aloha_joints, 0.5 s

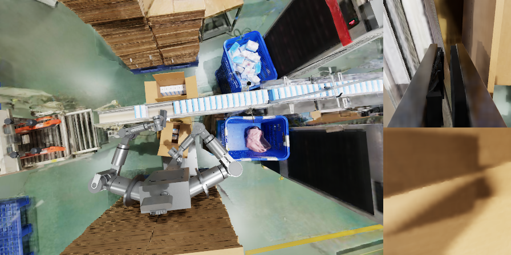R joints -11 106 -18 -96 84 77 53, 97 -73 344, -8 4 -100, 98 -20 -8, 87. L joints 7 93 -4 -61 -78 94 21, 501 34 420, 6 -6 -100, -98 19 -7, 4. Camera 336 -214 1592, 4 -1 -100, -10 -99 0
[0.116, 1.630, -0.070, -1.057, -1.366, 1.636, 0.364, 0.04, -0.201, 1.847, -0.319, -1.677, 1.468, 1.351, 0.918, 0.91]

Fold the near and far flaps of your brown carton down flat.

[0.139, 1.624, -0.063, -1.098, -1.363, 1.649, 0.325, 0.03, -0.215, 1.818, -0.279, -1.684, 1.451, 1.408, 0.902, 0.92]
